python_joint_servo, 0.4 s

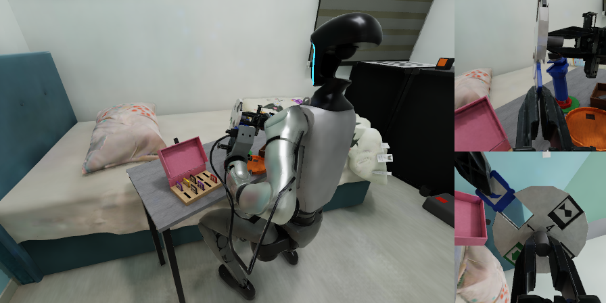R joints -34 -41 36 -22 -31 -23 4, 235 67 326, 23 92 31, -1 -32 95, 15. L joints 34 43 -13 -25 -17 -47 -2, 194 134 283, 82 -51 25, -45 -85 -27, 4. Camera -272 501 563, 70 -51 -49, -59 -81 0
right.servo_j([-0.588, -0.718, 0.629, -0.378, -0.547, -0.399, 0.070])
right.gripper.move(0.015)
left.servo_j([0.600, 0.752, -0.235, -0.443, -0.290, -0.814, -0.039])
left.gripper.move(0.004)

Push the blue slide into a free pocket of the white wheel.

right.servo_j([-0.584, -0.717, 0.630, -0.386, -0.549, -0.396, 0.073])
right.gripper.move(0.000)
left.servo_j([0.580, 0.757, -0.230, -0.472, -0.289, -0.776, -0.030])
left.gripper.move(0.000)
